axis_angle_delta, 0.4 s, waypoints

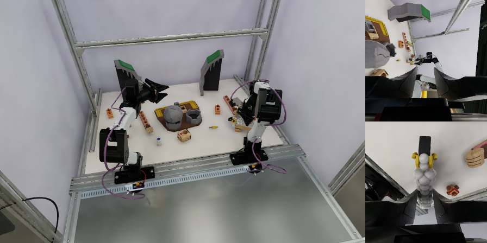R 193 -359 85, 9 25 -96, 86 -51 -5, 38. L 269 99 315, 61 -79 -7, -11 -17 98, 47. Camera -687 178 999, 72 -13 -69, -18 -98 0

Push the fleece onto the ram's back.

right position: -1.7 0.5 -1.9; rotation: -0.23 0.27 -0.93 2.2; gripper: 0.0
left position: 0.0 0.0 0.0; gripper: 4.7
